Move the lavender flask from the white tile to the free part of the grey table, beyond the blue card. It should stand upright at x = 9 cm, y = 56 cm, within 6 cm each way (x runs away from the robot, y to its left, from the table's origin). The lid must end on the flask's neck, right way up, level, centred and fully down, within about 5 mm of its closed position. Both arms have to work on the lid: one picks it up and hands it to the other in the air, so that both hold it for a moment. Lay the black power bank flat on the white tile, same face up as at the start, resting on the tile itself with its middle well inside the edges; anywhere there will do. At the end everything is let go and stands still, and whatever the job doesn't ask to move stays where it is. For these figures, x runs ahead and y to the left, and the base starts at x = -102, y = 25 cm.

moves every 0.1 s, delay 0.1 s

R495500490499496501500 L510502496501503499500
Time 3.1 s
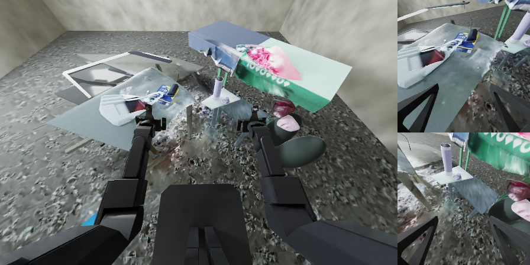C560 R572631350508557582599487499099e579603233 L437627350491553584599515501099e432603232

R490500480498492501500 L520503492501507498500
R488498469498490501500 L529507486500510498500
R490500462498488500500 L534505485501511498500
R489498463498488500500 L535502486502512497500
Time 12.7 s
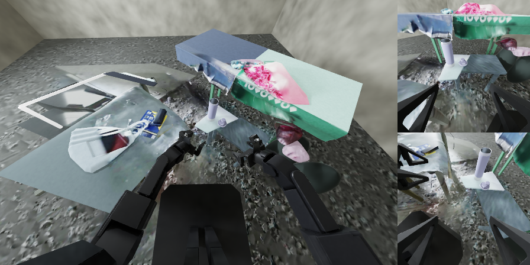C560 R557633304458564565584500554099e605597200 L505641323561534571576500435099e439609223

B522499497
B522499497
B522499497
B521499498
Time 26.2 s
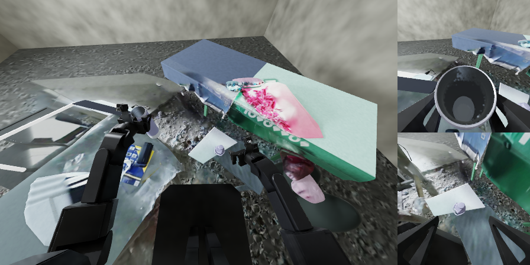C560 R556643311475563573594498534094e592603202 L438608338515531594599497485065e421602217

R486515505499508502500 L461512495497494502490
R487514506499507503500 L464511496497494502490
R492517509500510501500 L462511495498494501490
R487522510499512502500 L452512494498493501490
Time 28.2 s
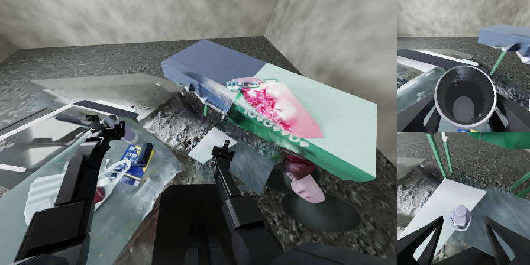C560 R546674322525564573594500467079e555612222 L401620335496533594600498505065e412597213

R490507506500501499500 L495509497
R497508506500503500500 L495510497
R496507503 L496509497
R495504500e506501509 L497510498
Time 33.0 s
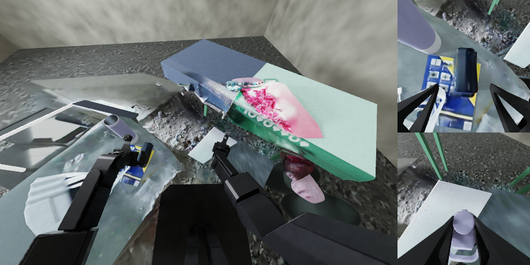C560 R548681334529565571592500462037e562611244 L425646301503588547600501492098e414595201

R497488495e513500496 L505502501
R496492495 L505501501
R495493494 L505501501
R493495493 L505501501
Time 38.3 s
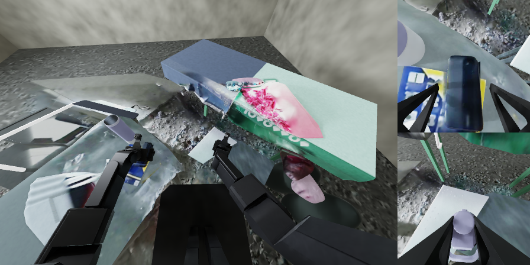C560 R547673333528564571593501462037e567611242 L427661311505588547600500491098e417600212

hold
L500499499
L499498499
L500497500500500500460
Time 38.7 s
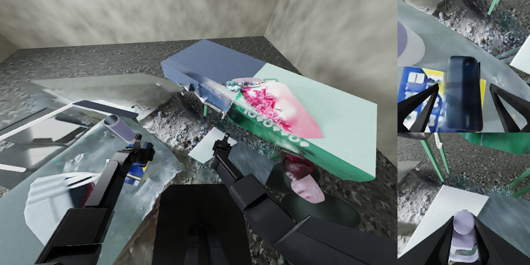C560 R547673333528564571593501462037e567611242 L427661311505588548600500491098e417600212

L500497500501500500460
L500498500501500500460
L500499500500500500460
L499498500500500500460
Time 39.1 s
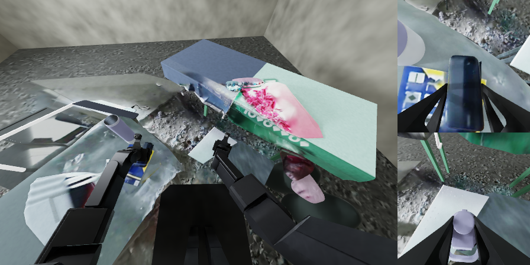C560 R547673333528564571593501462037e567611242 L427661311505588547600500491063e417600212

L499498500501500500460
L499498501501500500460
L500495500
L500492500
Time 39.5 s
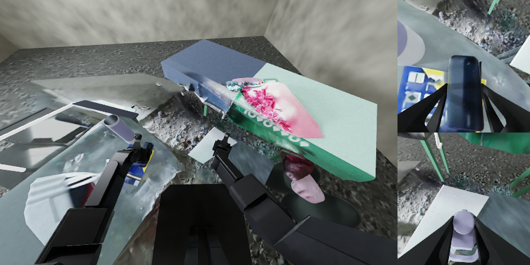C560 R547673333528564571593501462037e567611242 L427661311505588547600499491063e417600212

L500482501
L498473503
L496464505503500501490
L496461506503500501490
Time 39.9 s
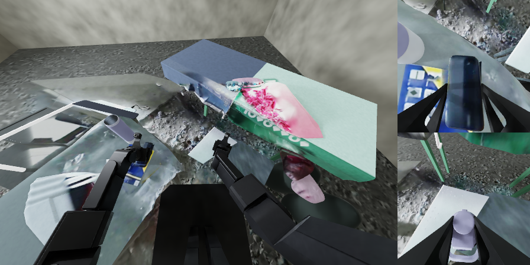C560 R547673333528564571593501462037e567611242 L429656309506589545600498491063e417599211

L495473505503500502490
L492485505503500502490
L491494502
L490495502
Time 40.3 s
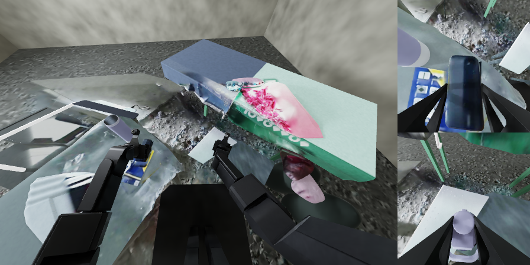C560 R547673333528564571593501462037e567611242 L431649310507588546600497491063e417599210

L490495502
L490495501
L493496501
L498497501
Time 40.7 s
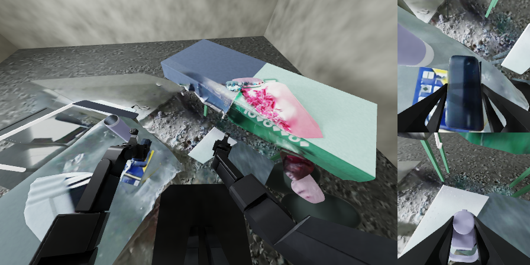C560 R547673333528564571593501462037e567611242 L429648310506588547600498491063e416599210

hold
hold
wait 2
R500494500500496500490 L511500502500503500490
R499487501500492500490 L522500504500506500490
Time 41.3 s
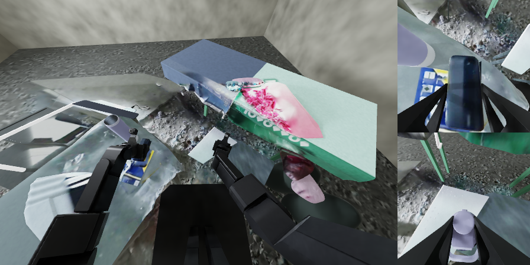C560 R546673333527565571593501463037e568611242 L428648311506588547600499491063e416598210

R503477503503489498490 L535501505500509500490
R504472506504488498490 L544500509501511500490
R501471506503487499490 L547499510501511499490
R500479505503492500490 L536500507501507498490
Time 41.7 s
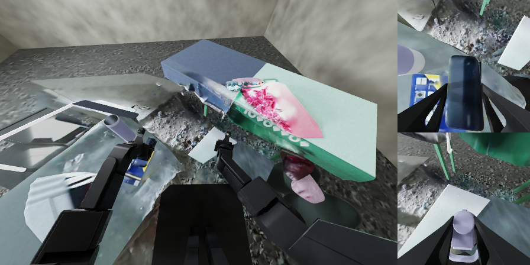C560 R546668332517566573597501476037e576610240 L437648312508588546598501480063e416599213

R501479505503492500490 L535500506501506498490
R498478503501489500490 L538501506500508499490
R502472504503486499490 L550500509500511498490
R504479505503492499490 L537499507500507498490
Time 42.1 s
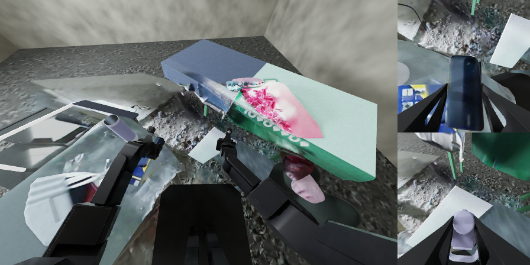C560 R545661333506566575600502490037e584608240 L448648314513588545595501470063e419601217

R502480504503492499490 L534501506500506498490
R497478503502489500490 L538502505500508499490
R501471504502487499490 L549502508500511498490
R504470506503487499490 L550506508499510498490
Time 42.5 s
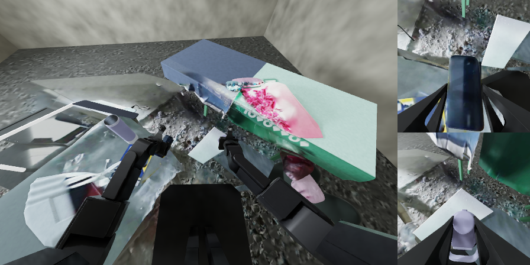C560 R545655333496565576600502504037e593605240 L460647316518588544592501460063e423603222

R500469506503486500490 L546511507499509499490
R499469507503487500490 L544513505498509499490
R500467510504487500490 L544516504498509499490
R499467511504487500490 L543518506499508499490
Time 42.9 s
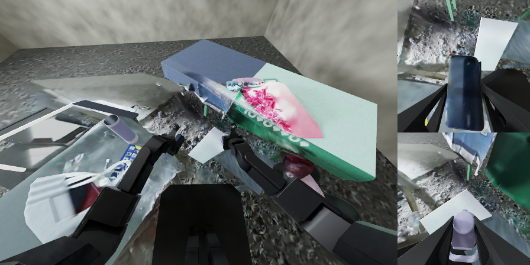C560 R545647331482566573597501523037e604600241 L475649319523588542586501449063e428606229

R500469510503488500490 L541519505499507499490
R499471509503488500490 L540523503498507499490
R499472509504487500490 L539525503498506499490
R499474508503487500490 L538527504498506500490
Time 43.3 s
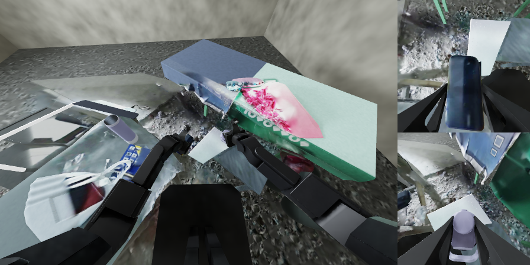C560 R544639332468565569592502540037e611595244 L487656322527587540581502442063e434607235

R501476509503488499490 L538528502498506500490
R499477509503488499490e513487511 L537530502498506500490
R499478508503488499490e512487511 L537532501497505500490
R501483508502494500490 L527521500497504500490
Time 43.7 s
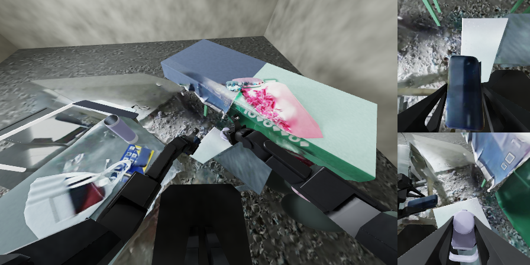C560 R542633332456565562583502556037e617590248 L497665324529587539577502436063e440608242

R504482511503494500490 L528520500498504499490
R499482509503490500490 L530524502499505499490
R502482510503488499490 L537530502498506500490
R505487510503493499490 L530520499498504500490
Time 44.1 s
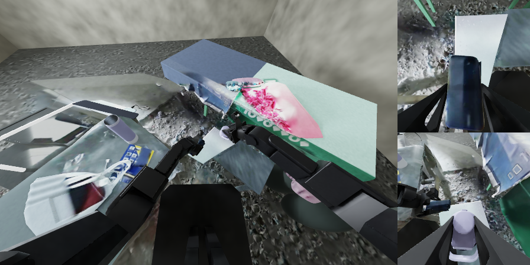C560 R540629332447564556574502567037e620586251 L504674326532587538574502433063e445608248

R505492509502493498490 L527522497497504501490
R500493505501489499490 L527528499498504501490
R502489510502489499490 L531529500498505500490
R504489513502488498490 L528531497498504500490
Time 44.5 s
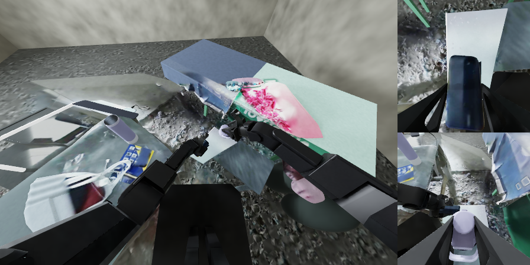C560 R538626332439563548563502577037e622582256 L512682328533587536572502430063e452607255

R501492510501485498490 L518538495497503501490
R500493510501483499490 L511536493496502502490
R501492512502483499490 L507529492496502503490
R503494513502484498490 L507519492497502502490
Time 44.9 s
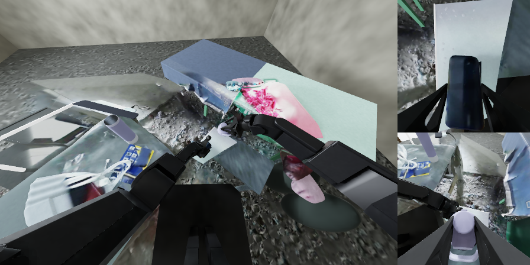C560 R535623332428562532542502591037e623577264 L516694329535587535570501429063e461603265

R502495512501484498490 L509513493498502502490
R499495512501484498490 L510509494
R496494513502484498490 L512507495
R490493512502483500490 L512504496
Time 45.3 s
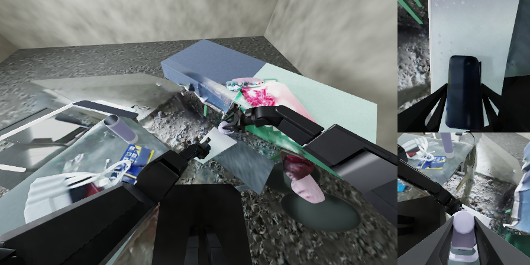C560 R536621333424563513518501598037e622571274 L515698328534588535571501429063e464601269

R488492511501482500490 L511502497
R494495512501491499490 L510501495499502500530
R497496512 L510501494499502500530
R499498505 L510501495499502500526e507497505
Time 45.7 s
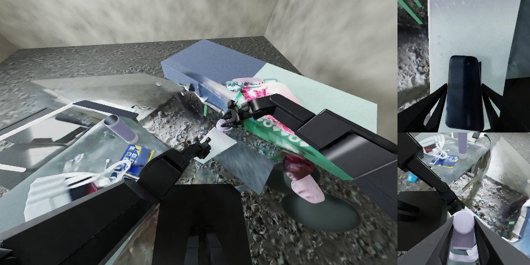C560 R533619335423563499499500600037e617568283 L516699329534587535571501429074e466599272

R498498504 L509502494499502501507e506497505
R498499503 L507501495499503501500
R498499503 L506501496
R498499503 L504501497
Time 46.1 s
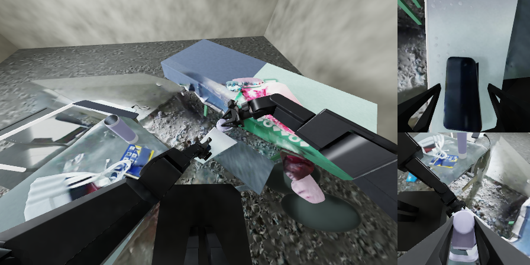C560 R534620335423563499499500600037e617567283 L517699328534588534570501428090e467599272

R498498502 L502495498499500500509
R498498502 L503489498500500500509
R499498502 L503475500502500498505
R499498501 L493472502
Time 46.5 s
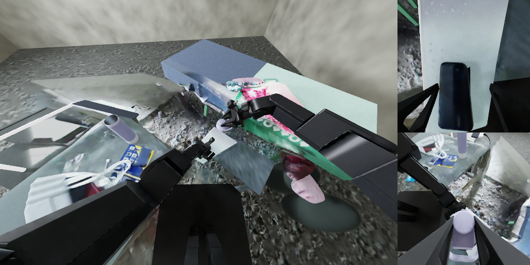C560 R533620335423564499499500600037e617568283 L521696326534589532568500427098e466601269

R499498502 L491475508503499498500
R500499501 L497477507503499498500
L501479504
L497482501
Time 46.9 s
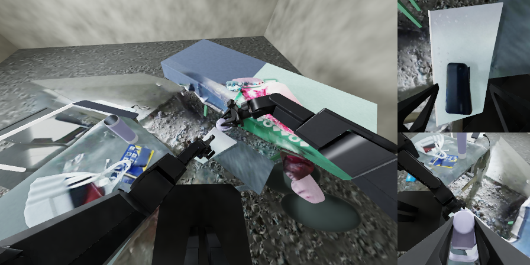C560 R533619336423563499499500600037e616567283 L521687327534588533569501427098e459604263

L492488499
L492490500
L494491500e487500500
L495492500e487499501
